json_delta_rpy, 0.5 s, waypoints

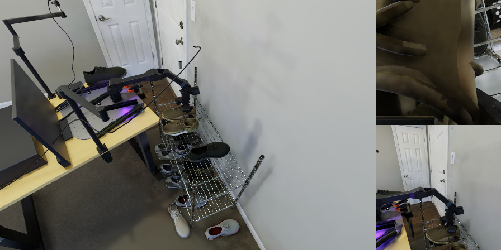R 461 -183 -222, 2 7 -100, 58 81 7, 6. Camera -214 -1031 818, 42 50 -76, 77 -64 0

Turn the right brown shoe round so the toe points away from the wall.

{"arm": {"position": {"x": 0.6, "y": -0.2, "z": -0.5}, "rotation": {"roll": 0.2, "pitch": 0.2, "yaw": 0.0}, "grip": 0.39}}
